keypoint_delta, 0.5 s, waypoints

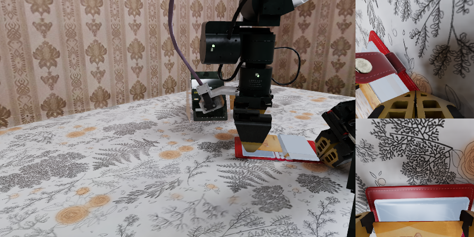R 138 202 531, -1 100 0, 21 0 98, 84. L 257 215 470, -29 77 56, 35 63 -69, 0. Camera 228, 0 30 95, 100 0 0

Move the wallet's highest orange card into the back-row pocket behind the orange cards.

R486496505498500505494500497 L499505497499503495499504495
